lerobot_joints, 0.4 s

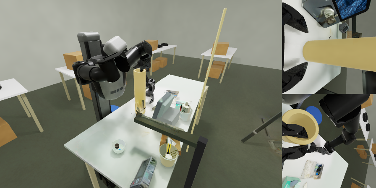R joints 76 -174 -105 -108 -77 48 41, 171 244 437, -46 57 -68, 77 64 2, 20. L joints 48 56 -1 -79 34 -53 -62, 139 298 66, 22 -91 -34, -97 -24 0, 92. Camera 806 -623 807, -54 69 -48, 79 61 -1
{"right_j1.pos": 75.6, "right_j2.pos": -173.7, "right_j3.pos": -105.5, "right_j4.pos": -107.6, "right_j5.pos": -76.7, "right_j6.pos": 48.3, "right_j7.pos": 41.1, "right_grip.pos": 22, "left_j1.pos": 48.0, "left_j2.pos": 56.0, "left_j3.pos": -0.9, "left_j4.pos": -78.5, "left_j5.pos": 33.7, "left_j6.pos": -53.4, "left_j7.pos": -61.9, "left_grip.pos": 100}

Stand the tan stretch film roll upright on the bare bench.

{"right_j1.pos": 73.3, "right_j2.pos": -174.0, "right_j3.pos": -102.6, "right_j4.pos": -106.5, "right_j5.pos": -80.0, "right_j6.pos": 46.4, "right_j7.pos": 38.8, "right_grip.pos": 0, "left_j1.pos": 48.0, "left_j2.pos": 56.0, "left_j3.pos": -0.9, "left_j4.pos": -78.5, "left_j5.pos": 33.7, "left_j6.pos": -53.4, "left_j7.pos": -61.9, "left_grip.pos": 100}
